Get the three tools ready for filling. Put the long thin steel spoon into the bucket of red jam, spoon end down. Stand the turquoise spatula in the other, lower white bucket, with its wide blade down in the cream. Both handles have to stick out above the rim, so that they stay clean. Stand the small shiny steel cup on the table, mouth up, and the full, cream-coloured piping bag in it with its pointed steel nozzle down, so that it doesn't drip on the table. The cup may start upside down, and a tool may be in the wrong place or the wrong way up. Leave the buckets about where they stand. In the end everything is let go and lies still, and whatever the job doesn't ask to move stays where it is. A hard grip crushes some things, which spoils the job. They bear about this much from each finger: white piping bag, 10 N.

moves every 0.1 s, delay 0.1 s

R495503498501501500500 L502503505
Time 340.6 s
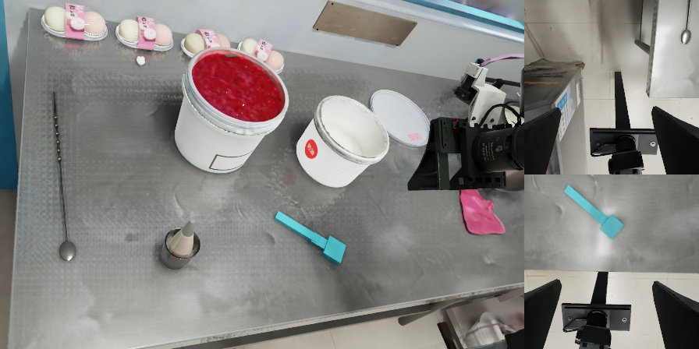C548 R612601346487587548596500526087 L440604303485588545596502528087

R489505497501502500500 L503506510
R478510493504505501495 L507513521500500500495
R470510489506508501495 L510519530500499500495
R476507487506509501500 L509518526499498499495
R477508488506512501495 L509519525499497499495
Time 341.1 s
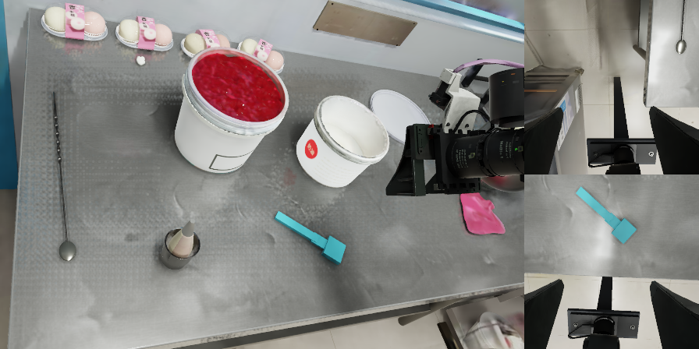C548 R603606344486586549596500529083 L442608310486588546597502526083

R475511490507513501495 L509518529500497500495
R470514489507514501500 L511520533500498500495
R483508493506513501500 L508516522499498499495
R484507494507514501495 L508516522499497499495
R479508493509514501495 L509516527500497500495
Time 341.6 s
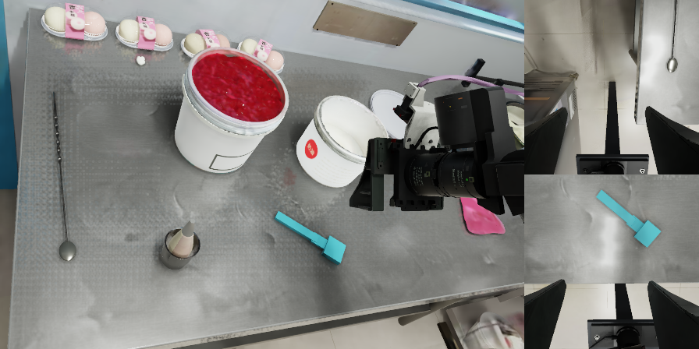C548 R590612339489584554597498523077 L446615322486588546596502527074

R471512490510513501495 L512520534500498500495
R484507495508513501500 L508516523499498500495
R485506497509514501495 L508515523500498500495
R479508497511513501495 L509514528501498501495
R471514494511512501500 L512519535500499500495
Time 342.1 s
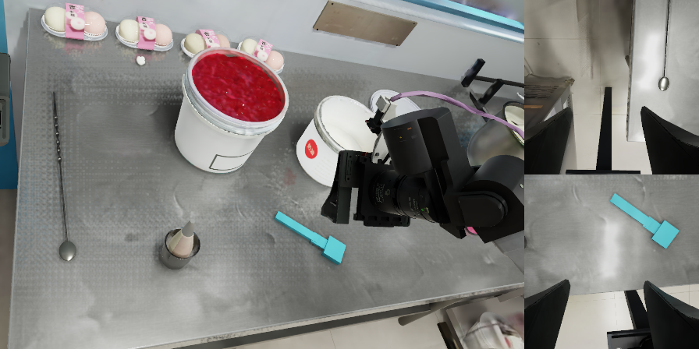C548 R578618335493579561599496516069 L449622332485588546596501528065

R482511498508512501500 L509514526500498500495
R482511499509512501495 L507508528503498501495
R477511497511512502495 L508503533505498501495
R469515494513511501495 L511508539504498501495
R481511499510510501500 L509507529503499501495
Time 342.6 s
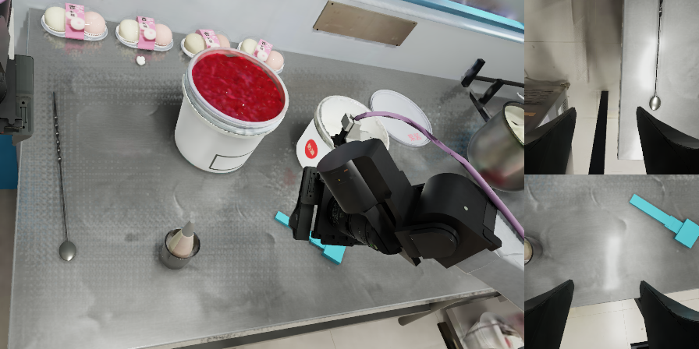C548 R566624330497574567599494510062 L453631343485589544596502529057

R481509499512511502495 L509508529503498501495
R477509497513510503495 L509506533504498501495
R468514493514509502500 L511510540505498501495
R479509498512509502500 L509508529503499501500
R478507498513509503500 L509509528503499501495
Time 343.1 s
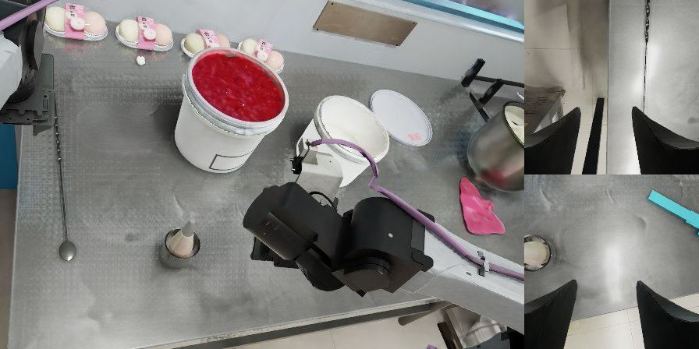C548 R555632325503568574599491504056 L457638354485589544596502529048

R474504496515509504500 L509508533504499501495
R466508492516508504500 L512513539505499501500
R474501497514507506500 L510510529503499500500
R473498498515506508495 L509512527503499500500
R469497497516506508495 L509511531504498501500
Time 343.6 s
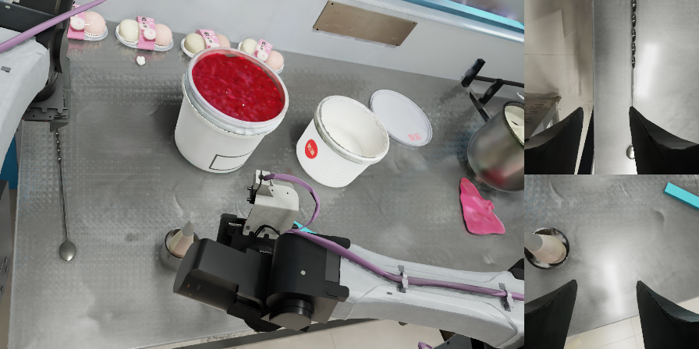C548 R545640320508559580599488498055 L460646364485588544595502530044

R461504492517505507500 L511517536504498501500
R471502496514505507500 L510513526503499501500
R471502500515504508500 L509517523503499500500
R471499504516504509500 L507515523504499501500
R469503503516503507500 L507517525504499501500
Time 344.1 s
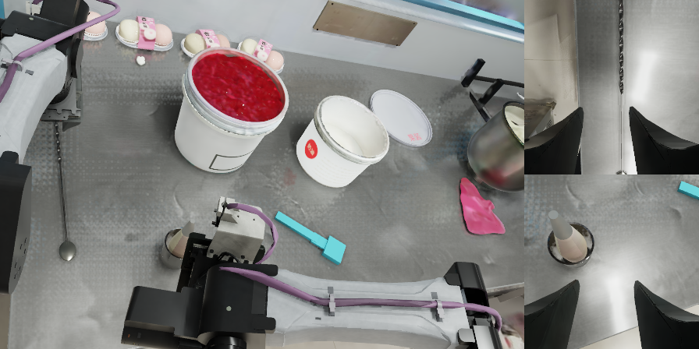C548 R536646317512549587599489493052 L462655373484588545595501531044

R474503503515502506500 L508516520
R477499506513501508500 L507513516503499500500
R481496508512501508500 L505508515504499500500
R483495509510500507500 L505506512504499501500
R485496509509500506500 L505510508
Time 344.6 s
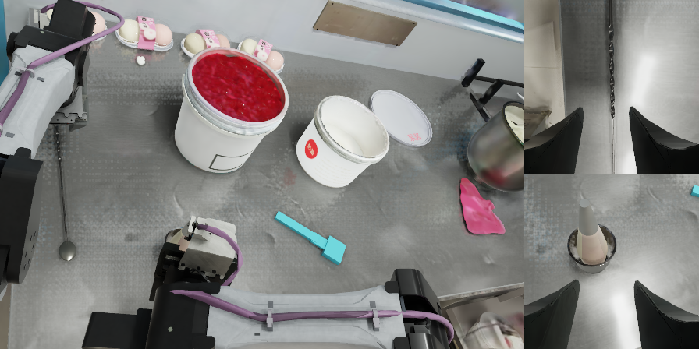C548 R529651317513539591599491489052 L464661379484587547595500532044

R487496508508500505500 L505513506
R486496508508500505500 L505517503
R487495507507500505500 L504516502
R489495509507500504500 L504515501
R490494510507500505500 L504515501
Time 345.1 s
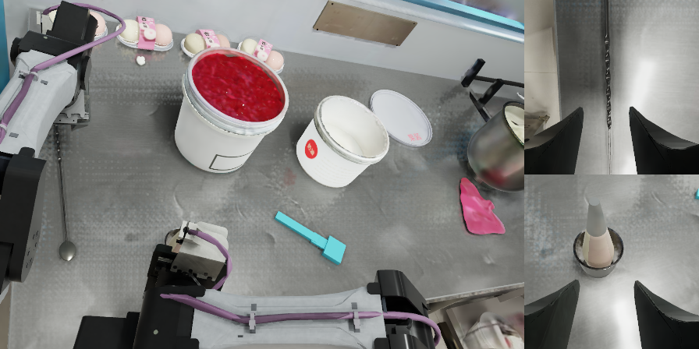C548 R527653318513535593599491489052 L464663381483586549595500532044

R490494509506499505500 L504513501
R492493508505499504500 L504511500
R496493507505500501500 L504509500
R499493507505500500500 L504508500
R497493507505500501500 L504508500
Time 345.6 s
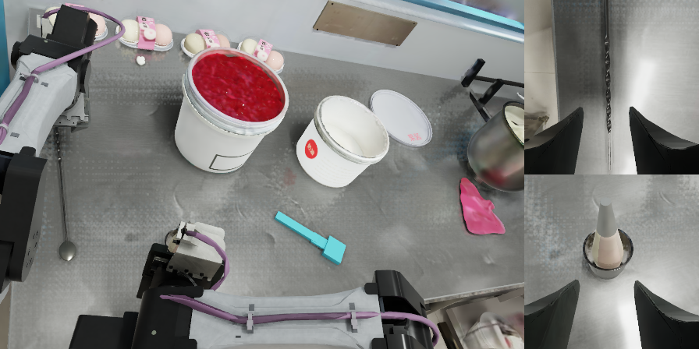C548 R525653318511535593599495490052 L464665381483586549595500532044

R497493507505500501500 L504507501
R497494507504500501500 L504507501
R497493507504500501500 L503506501
R497494507504500501500 L503505501
R497494507504500501500 L502505501
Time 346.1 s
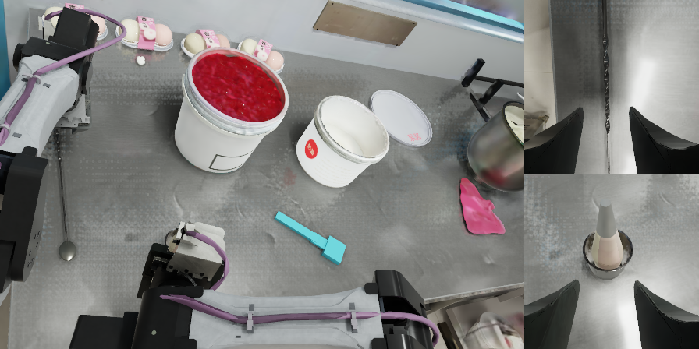C548 R525653319511534593599495490052 L464666381483586548595501532044

R498494507504500501500 L502505501
R498493507504500501500 L502505501
R498494507504500501500 L502505501
R498494507504501501500 L502504501
R498493507504501501500 L502505501
R497494507504501502500 L502504501
R497494507504500502500 L502502501
R497494507504500502500 L502502501
R497494507504501502500 L502502501
R498493507504501501500 L502502501
R497494507504501502500 L502502501
R497494506504501502500 L502502501
R496494506504501503500 L501502500
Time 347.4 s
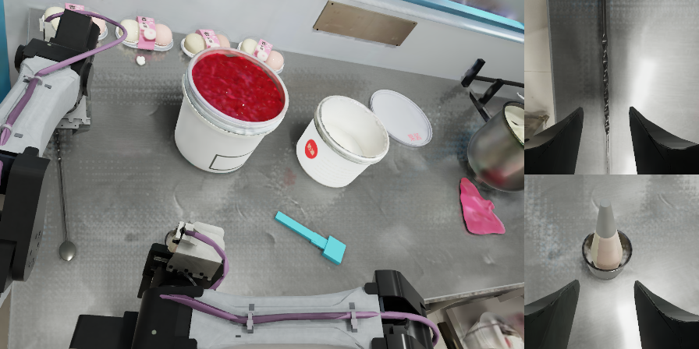C548 R525653319512534593599494490052 L465667381483586548595501532044

R496494507504500503500
R496494507504500503500
R497494506504500501500
R499493506504500501500
R498493506504501501500
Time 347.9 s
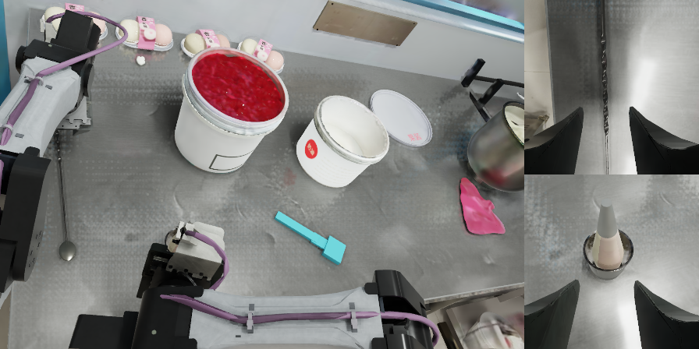C548 R525653319511534593599495490052 L465667381483586548595501532044

R498493506504501501500
R497494506504500502500
R495494506504500503500
R496494507504500502500
R497494507504500502500
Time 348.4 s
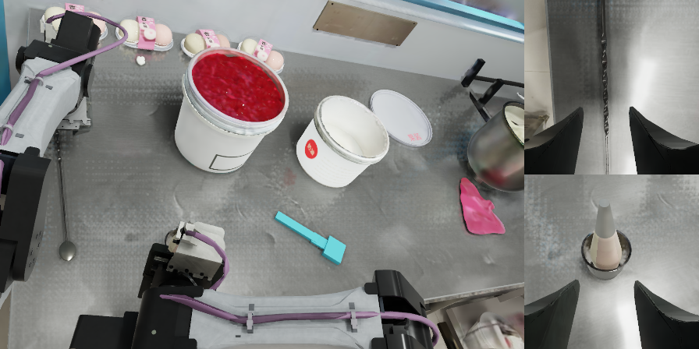C548 R526653319512534593599494490052 L465667381483586548595501532044

R497494506504500502500
R498493506504500501500
R498493506504500501500
R498493507504501501500
R498493506504500501500
R497494506504500502500
R497494506504500502500
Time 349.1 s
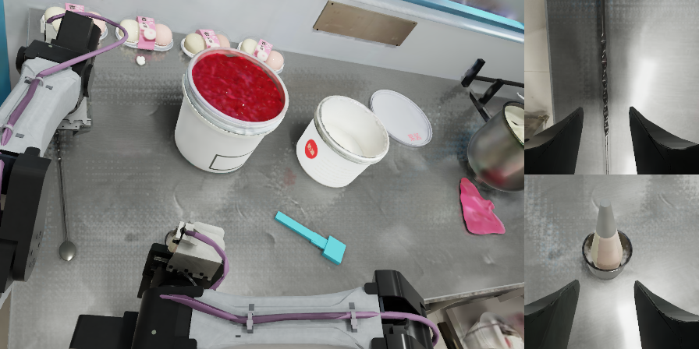C548 R525653319511534593599494490052 L465667381483586548595501532044

R498493507504500502500
R498493506504500501500
R499493506504501501500
R498493506504501501500
R497494506504500502500
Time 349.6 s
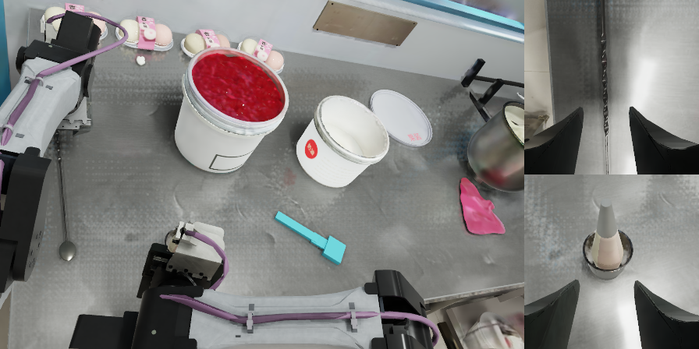C548 R525653319512534593599494490052 L465667381483586548595501532044

R496494507504500503500
R496494507504500502500
R498493506504500501500
R498493506504500501500
R498493506504500501500
R498494507504501502500
R498494506504501502500
R497493506504500502500
R497494506504500502500
R497494506504500502500
R498493506504500501500
R498493506504500501500
R498493506504500501500
R498494506504500501500
R498493507504500502500
R497493506504500502500
R498493506504500501500
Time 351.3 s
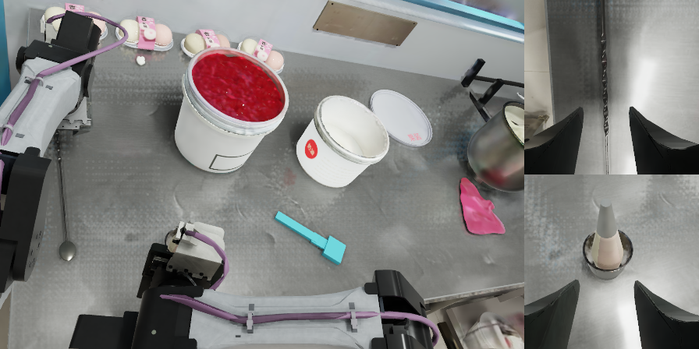C548 R525653319511534593599495490052 L465667381483586548595501532044

R499493506504501501500
R498494506504501501500
R498494509504500502500 L500502500
R497495512504500503500 L500504501
R501497520503500501500 L500510500
R506497526502501499500 L500515500
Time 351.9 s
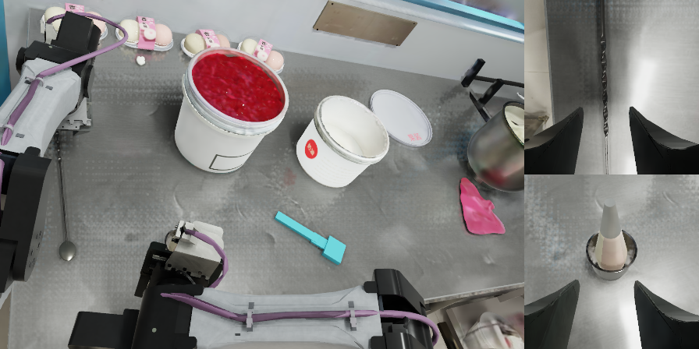C548 R524654320511535593599497490052 L465667382483586548595501532044

R510493532501500497495 L500519498
R511489533501500498495 L500519498
R511488529501499496495 L500518498
R511491524500499495495 L500517498
R509493516500499495495 L500512499
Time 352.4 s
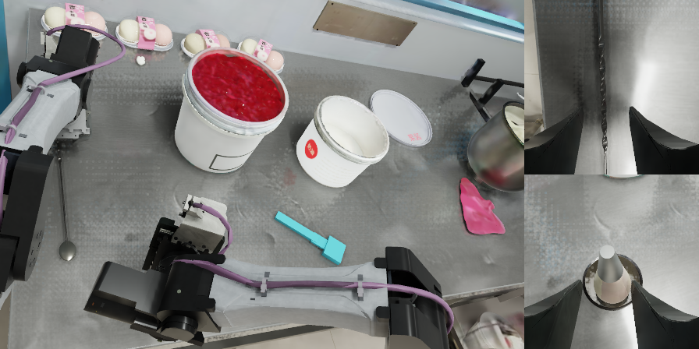C548 R525657331511535593599499488045 L465674382483586549595501532044

R507492511500499496495 L500509499
R505491507501499498495 L500509498498500500460
R505491505501500499495 L500510497498500500460
R505492505501501500495 L500510497498500500478
R504491505501501501495 L498510496
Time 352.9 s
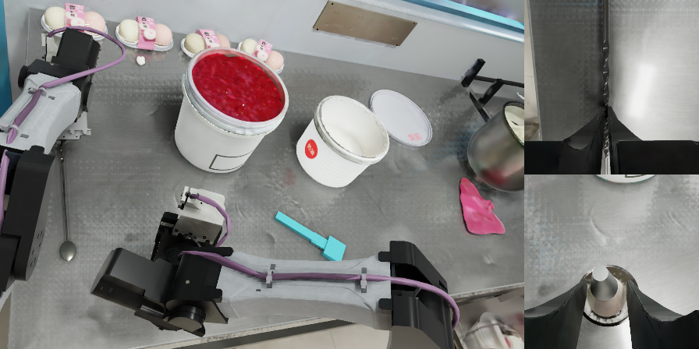C548 R526658334511535593599494491036 L465674382483585550595500532003

R504491505501501501495 L498510496
R504491505501501501495 L498510496497500500500
R504491505501501502495 L498510495497500500498
R503491505502501502495 L499510496
R503490505502501502495 L499505496
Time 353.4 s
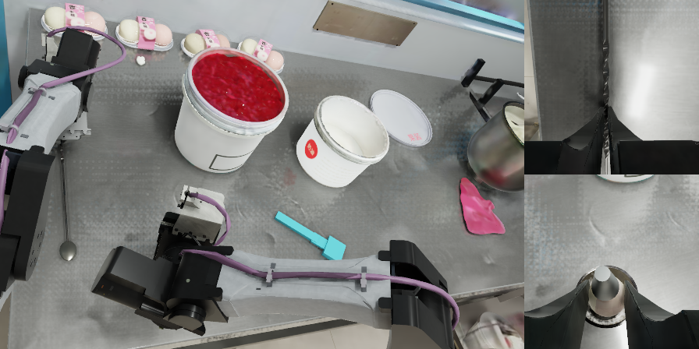C548 R527658334511536593599493491032 L465674382483585550595500532004

R503490505502501502507 L498501495
R504490505502502502500 L499489496499500499498
R504490505502502503500 L499477497501499498498
R504490505502502503500 L500463499505497496498
R504490506502502503500 L501448502510496494497
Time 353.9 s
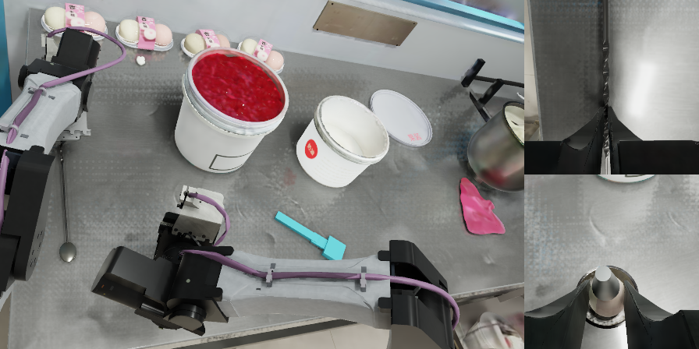C548 R526658334511536593599492491031 L465674381483586549595500532004

R504490506502502503500 L500448504511496495498
R504490506502502503500 L501437506515495493498
R503490505502501503500 L501433507518494492498
R503490505502501503500 L501441504516495492498
R504486505502502502500 L501439503517494492498
